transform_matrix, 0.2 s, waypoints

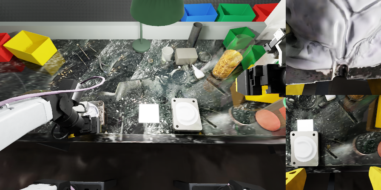R 272 -288 260, 43 0 -90, 0 -100 0, 75. L 205 238 33, -3 0 -100, 19 -98 -1, 76. Camera 70 8 559, 50 1 -87, 1 -100 -1
right matrix: 0.900 0.001 0.435 0.272 0.002 -1.000 -0.001 -0.288 0.435 0.002 -0.900 0.260; gripper: 0.075
left matrix: 0.981 0.190 -0.031 0.205 0.190 -0.982 0.004 0.238 -0.030 -0.010 -0.999 0.033; gripper: 0.076

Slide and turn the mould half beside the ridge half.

right matrix: 0.900 0.002 0.436 0.272 0.002 -1.000 0.001 -0.288 0.436 0.000 -0.900 0.260; gripper: 0.076
left matrix: 1.000 -0.024 -0.013 0.229 -0.024 -1.000 0.009 0.251 -0.013 -0.009 -1.000 0.035
